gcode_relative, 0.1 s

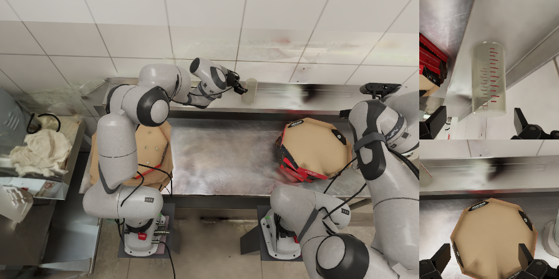R 346 -525 517, 47 -1 -88, -2 -100 0, 88. L 664 -139 315, 29 -69 -66, 91 41 -2, 88. Camera -179 39 1284, 47 -1 -88, 2 -100 2

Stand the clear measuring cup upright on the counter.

T2 G91 G1 X0.0 Y0.0 Z0.0 A-0.1 B0.0 C0.2 S88.1
